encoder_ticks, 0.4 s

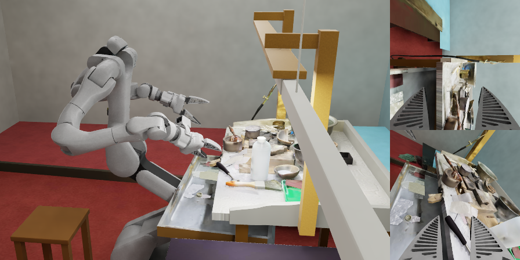R joints -119 -46 36 -128 8 -4 62, 441 -243 283, 56 62 -55, 80 -26 54, 67. L joints 152 -17 -14 -163 -99 20 24, 369 255 294, 94 -2 -34, 34 0 94, 119. Camera 515 -1769 938, -9 94 -34, 100 9 0
691,1519,2462,593,2141,2005,2752,67,3781,1859,1893,198,927,2278,2324,119

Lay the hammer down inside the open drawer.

995,1222,2162,904,2269,2277,2836,45,3781,1859,1893,198,927,2278,2324,119
